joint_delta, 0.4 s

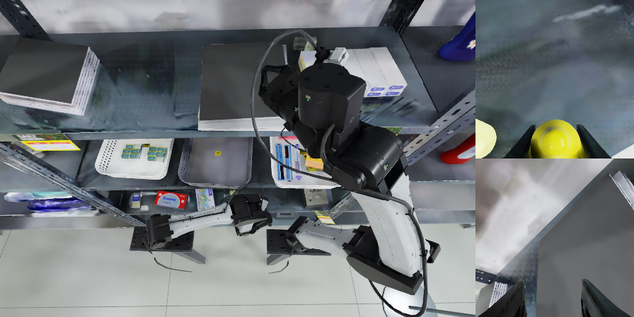R joints 47 64 110 -60 26 59, 227 -99 901, 92 32 -23, 4 -64 -77, 40. L joints -71 192 89 54 -38 -35, 229 -132 40, 74 -30 -60, -38 -93 -1, 27. Camera -125 -44 1241, 46 3 -89, 3 -100 -2

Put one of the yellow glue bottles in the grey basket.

R303618631437301228505 L500500500500500500473
